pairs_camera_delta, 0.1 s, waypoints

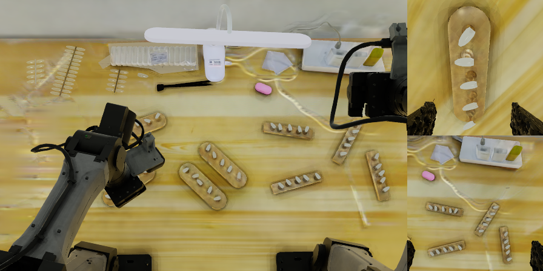R 289 -73 713, -1 -18 98, 100 -2 0, 94. L -170 102 921, 0 32 95, 58 77 -26, 61. Camera 967, 0 -30 -96

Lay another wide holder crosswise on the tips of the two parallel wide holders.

R: position x=+0 y=+0 z=+0 | L: position x=-1 y=-2 z=-1 rotation rx=+0.4 ry=-0.5 rz=-0.3 grip=+1
